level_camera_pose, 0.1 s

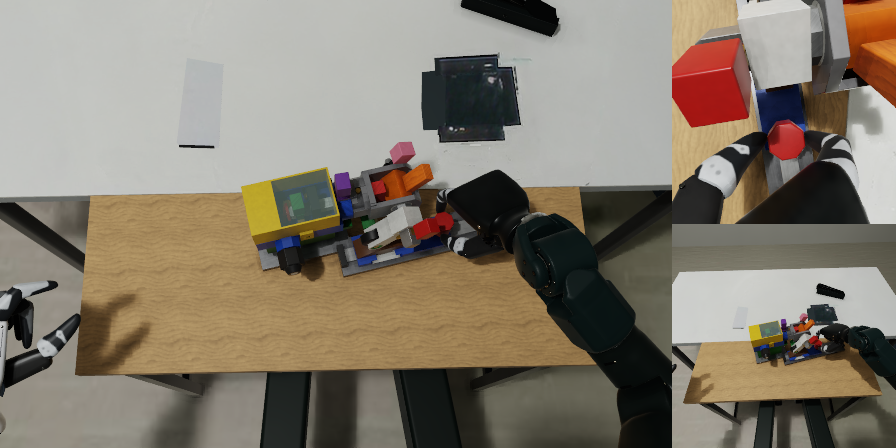R 150 950 289, -40 92 0, -8 -4 100, 29, tips 7 73 188, 24 121 186, 7 87 132, -14 98 127, -34 112 121. L -308 788 148, 84 0 55, -46 -54 70, 37, tips 10 98 185, 0 140 196, 15 94 146, 37 102 140, 57 114 131. Camera 1017, 0 96 29, 100 0 0
R537738322460592500492496600029t500500500i500500500m500500500r500500500l500500500 L423697287584500555454446570037t500500500i500500500m500500500r500500500l500500500

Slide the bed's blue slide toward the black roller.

R535737321460592497489499599001t500499500 L423697287584500555454446570042
